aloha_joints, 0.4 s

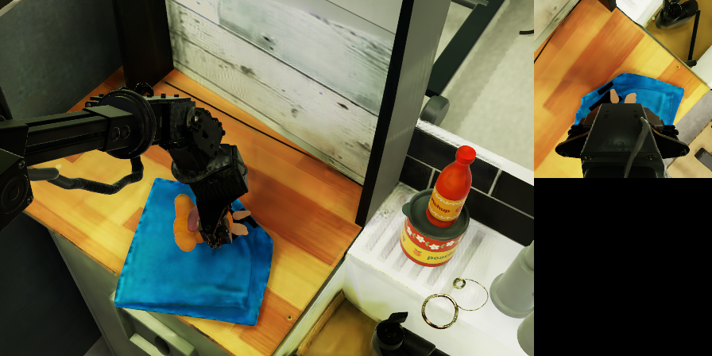R joints 7 11 29 -14 43 70, 309 9 54, 13 -18 -98, -81 -59 0, 30. Camera 21 -220 620, 50 31 -81, 52 -85 0
[0.121, 0.198, 0.499, -0.237, 0.753, 1.218, 0.62]

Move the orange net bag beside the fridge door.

[0.180, 0.217, 0.539, -0.263, 0.708, 1.285, 0.00]
